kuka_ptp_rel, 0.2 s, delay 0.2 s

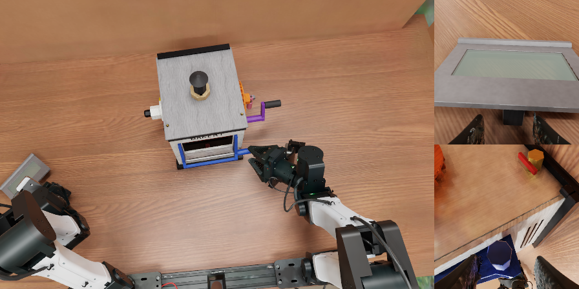R joints 3 83 18 34 -42 90, 312 -123 108, 60 70 -39, -51 -4 -86, 36. L joints 36 114 20 66 -14 -8, 287 505 25, 56 69 -46, 79 -62 2, 36. Camera 54 -9 947, 34 -2 -94, -9 -100 -1

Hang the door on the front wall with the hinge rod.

R: PTP_REL {A1 0.30, A2 0.65, A3 0.12, A4 0.56, A5 0.29, A6 0.21}
R: GRIP(35.7)
L: PTP_REL {A1 0.23, A2 1.26, A3 0.90, A4 0.44, A5 0.09, A6 0.09}
L: GRIP(35.8)
